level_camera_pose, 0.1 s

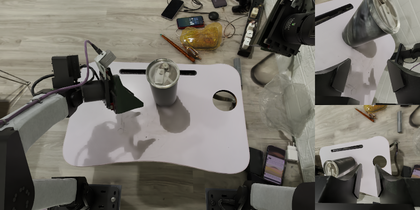R 239 447 356, -15 72 68, 92 36 -17, 30. L -90 587 275, 91 32 28, 42 -65 -64, 87. Camera 956, -3 92 39, 100 4 0
R560612339485572568592536483030 L477647319591532528542435436087

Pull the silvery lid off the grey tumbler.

R554613347475561575585552487029 L477644318592528526538421452087
